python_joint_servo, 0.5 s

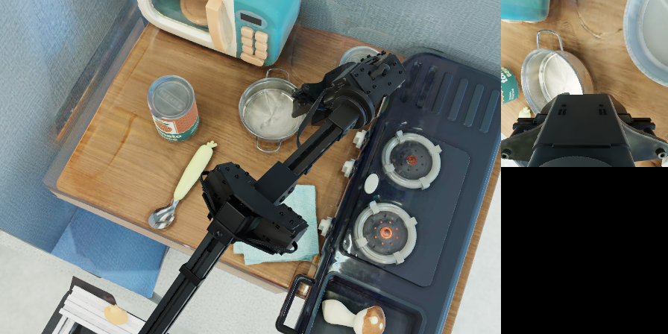R joints -15 55 -44 28 97 -37, 442 -43 37, -19 50 -85, 27 -80 -53, 29. Camera 103 -118 771, 29 15 -94, 44 -90 0
arm.servo_j([-0.260, 0.957, -0.762, 0.488, 1.689, -0.643])
arm.gripper.move(0.029)

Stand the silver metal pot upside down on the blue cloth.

arm.servo_j([-0.252, 0.949, -0.761, 0.493, 1.695, -0.633])
arm.gripper.move(0.000)
